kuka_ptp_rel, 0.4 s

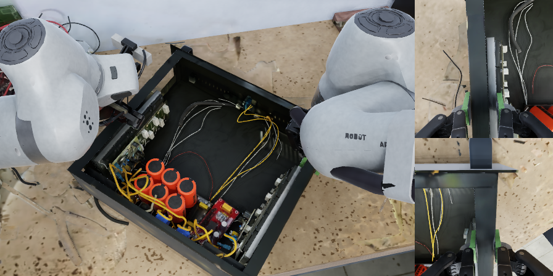R joints 1 7 11 -137 1 141 53, 476 -226 108, -5 2 -100, -66 -75 2, 25. L joints -4 26 -14 -115 -8 158 36, 645 111 109, 25 -23 -94, -69 -72 0, 37. Camera 204 30 771, 48 -9 -87, -19 -98 0

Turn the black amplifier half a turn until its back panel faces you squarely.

R: PTP_REL {A1 -0.19, A2 0.40, A3 -0.07, A4 0.58, A5 0.00, A6 -0.33, A7 -1.11}
R: GRIP(0.0)
L: PTP_REL {A1 -0.70, A2 -0.54, A3 0.63, A4 -0.78, A5 0.16, A6 0.42, A7 -1.54}
L: GRIP(0.0)
